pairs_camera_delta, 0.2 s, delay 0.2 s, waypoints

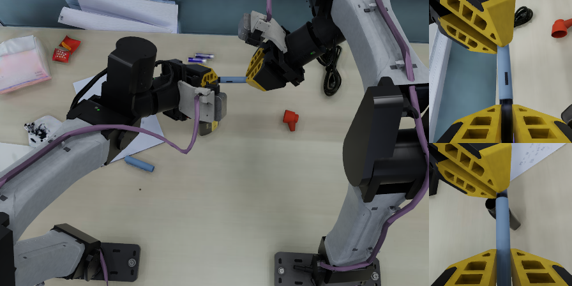R 69 -119 689, -72 39 58, 5 -80 60, 10. L -6 -112 692, 76 -29 58, -1 89 46, 8. Camera 796, 0 -29 -96

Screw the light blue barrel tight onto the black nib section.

R: grip=-10 | L: position x=-1 y=+2 z=-4 rotation rx=+0.9 ry=+0.5 rz=+0.7 grip=+28
